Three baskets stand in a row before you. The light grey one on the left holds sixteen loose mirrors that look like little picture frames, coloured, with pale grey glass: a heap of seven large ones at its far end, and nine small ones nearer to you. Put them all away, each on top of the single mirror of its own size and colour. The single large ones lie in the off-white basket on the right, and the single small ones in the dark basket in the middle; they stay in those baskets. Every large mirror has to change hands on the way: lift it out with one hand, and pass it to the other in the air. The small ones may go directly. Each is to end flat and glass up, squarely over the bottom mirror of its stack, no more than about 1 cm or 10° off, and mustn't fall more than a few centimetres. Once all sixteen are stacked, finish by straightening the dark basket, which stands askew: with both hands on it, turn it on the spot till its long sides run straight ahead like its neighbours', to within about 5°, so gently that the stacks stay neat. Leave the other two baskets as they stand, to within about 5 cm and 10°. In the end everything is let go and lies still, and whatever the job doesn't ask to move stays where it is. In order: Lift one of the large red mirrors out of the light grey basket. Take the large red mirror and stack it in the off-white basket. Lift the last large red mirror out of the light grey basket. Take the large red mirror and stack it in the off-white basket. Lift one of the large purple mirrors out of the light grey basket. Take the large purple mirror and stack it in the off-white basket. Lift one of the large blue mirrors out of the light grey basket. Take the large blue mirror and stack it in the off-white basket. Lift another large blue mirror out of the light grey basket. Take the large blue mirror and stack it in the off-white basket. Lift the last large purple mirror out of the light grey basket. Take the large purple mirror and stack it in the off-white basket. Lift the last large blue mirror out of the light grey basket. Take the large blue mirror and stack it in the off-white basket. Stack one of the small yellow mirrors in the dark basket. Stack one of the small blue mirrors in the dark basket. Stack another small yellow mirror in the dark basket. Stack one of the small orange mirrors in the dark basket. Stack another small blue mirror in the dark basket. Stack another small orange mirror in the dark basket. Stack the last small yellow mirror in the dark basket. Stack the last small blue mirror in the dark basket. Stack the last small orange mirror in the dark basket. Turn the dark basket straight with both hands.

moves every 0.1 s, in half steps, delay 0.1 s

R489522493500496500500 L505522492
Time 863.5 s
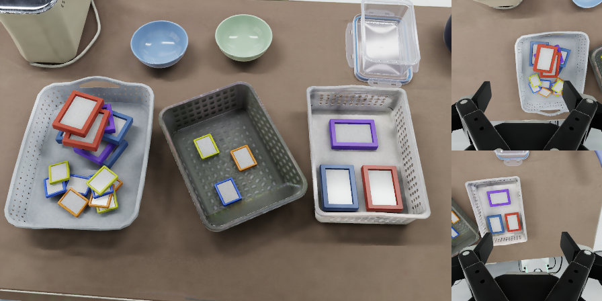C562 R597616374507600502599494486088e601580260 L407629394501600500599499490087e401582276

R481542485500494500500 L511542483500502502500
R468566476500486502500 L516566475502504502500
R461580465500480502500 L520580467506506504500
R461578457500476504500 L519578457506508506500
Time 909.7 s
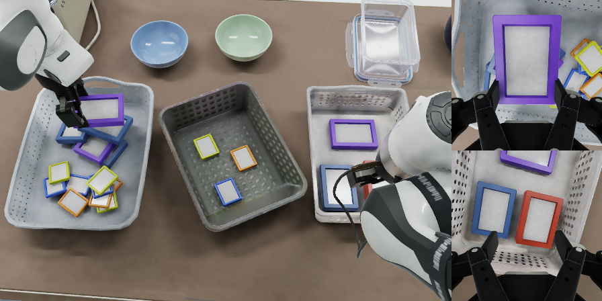C562 R572693341506596526597488522077e595580221 L432689373508600499511498401066e401580265

R421462490495462508500 L573486481500524498490
R413468492495462508510 L579488480500524496490
R405474493493460509511 L581488478500526496490
R409480494493462509510 L573488479500524496490
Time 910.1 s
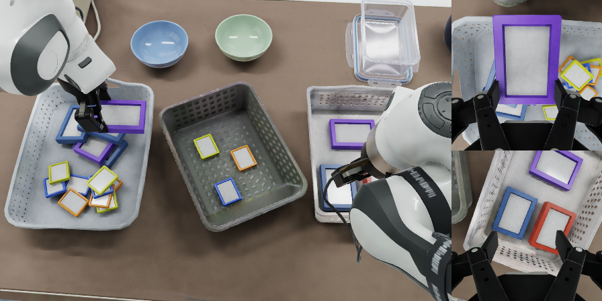C562 R562688341500596528591488539086e597580221 L444688369509600498500498400066e402580263

R404484497491462511500 L577488478500524496490
R400486499489460511500 L583488478500524496490
R408488501489462509500 L575488481500524496490
R402488501489460509500 L579488480500524496490
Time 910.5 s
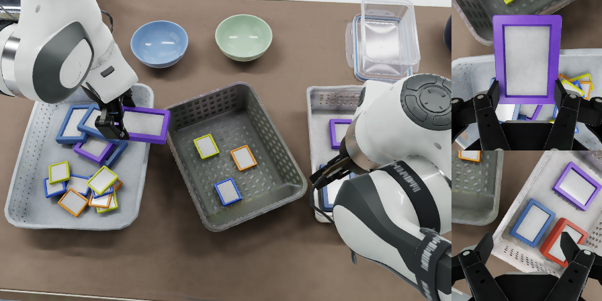C562 R551686342494596527583490555087e598579224 L456687365511599497488499401066e403580263

R398488501489458509500 L583490480500526496490
R404488499489462509500 L577492482500524496490
R402486497487460509500 L583494482500524496490
R398484497487458509500 L587496484498526496490
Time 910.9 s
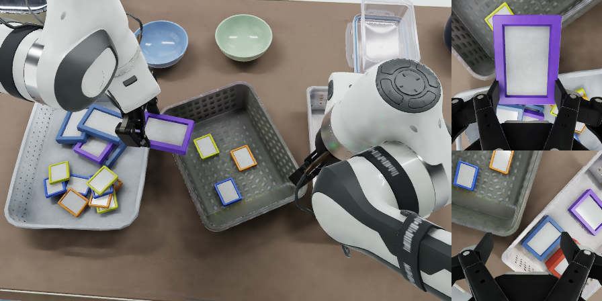C562 R539684344489597523572492569087e597578231 L467686360513599497477500403066e405580262

R406484497489462509500 L579498488498524498490
R402484497489462509500 L585500488498524498490
R404486497488462507500 L584502492496524496490
R407486495488462507500 L582504492496522496490
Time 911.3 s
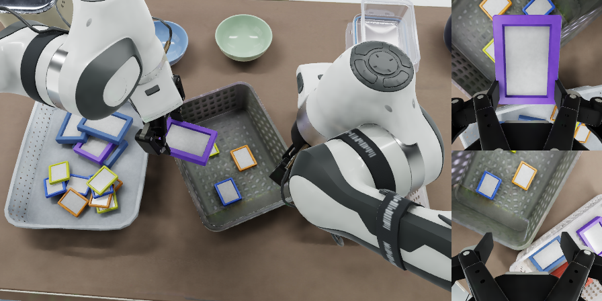C562 R528683346484597519559493581087e596578238 L478684355515599496466501406066e406580263

R423488493488470507500 L564506499496518498490
R431488491488478507500 L554508504496512500490
R437488490490484507500 L546506505496510500490
R439488488490486507500 L542506505496508500490
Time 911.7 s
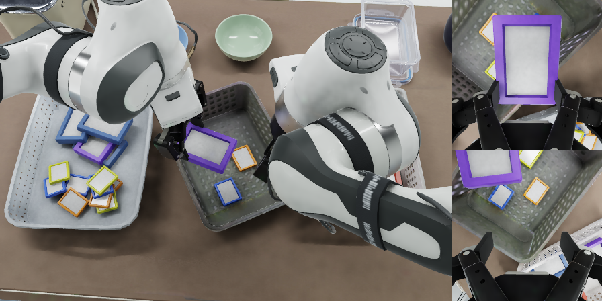C562 R521682347482597516550495586087e594578243 L486684353515599494460501408066e408580264

R443488486490486507500 L538506505496506500490
R449490484490488505500 L534506506
R451490483492488505500 L533506508
R453490483492488505500 L533506508
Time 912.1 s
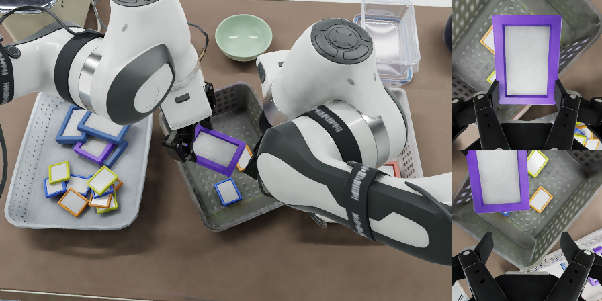C562 R516681348481597515548496588087e593579246 L489684352515599494458501409066e409580265

R455490483492488505500 L532506506496502500490
R457490483492488505500 L532506506
R465490482492490505500 L527506508
R469492482492492503500 L523506508
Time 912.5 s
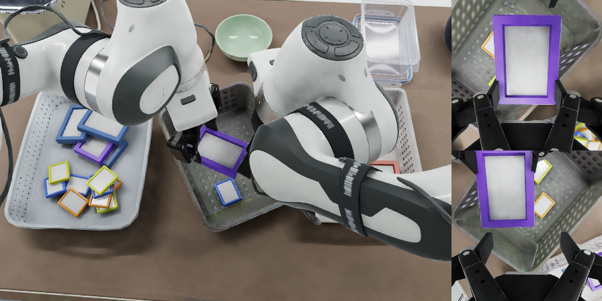C562 R514681348480597514546497589087e592579247 L491684351516599494457501410066e410581266

R473492482492492503500 L519506511
R474492480494492502500 L517506511
R476492480494492502500 L517506511
R476492480494492502500 L517506511
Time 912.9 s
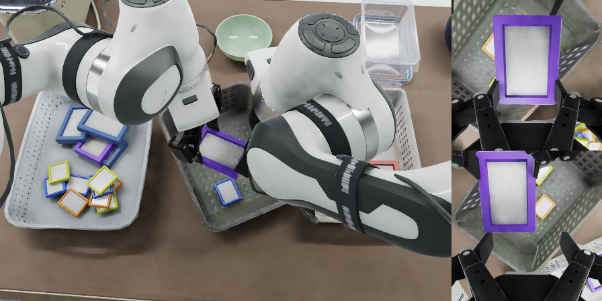C562 R513681348480597513545497589087e592579248 L491684351516599493457501410066e410581267

R479494483494494504500 L515506509
R483496489494496504500 L511506509
R492498495 L504504506
hold
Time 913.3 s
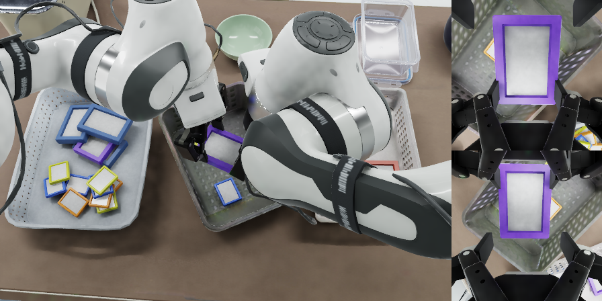C562 R510680346479597510543500590087e592579248 L494685353515598492457499410066e412581269

L494498500
L494496498
L494496498
L494496498
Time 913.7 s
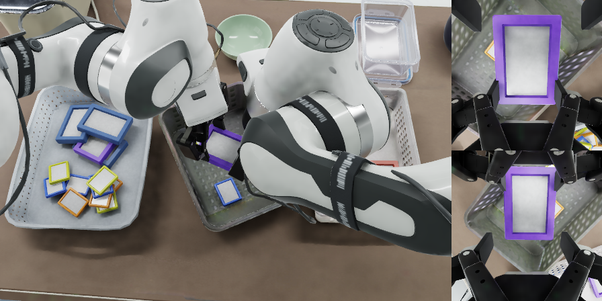C562 R510680346478597510543501590087e592579249 L494685353515598491457499410066e412582270

L494496496
L496496496
L496496496
L496496496
L496496496
L496498496
L496498496
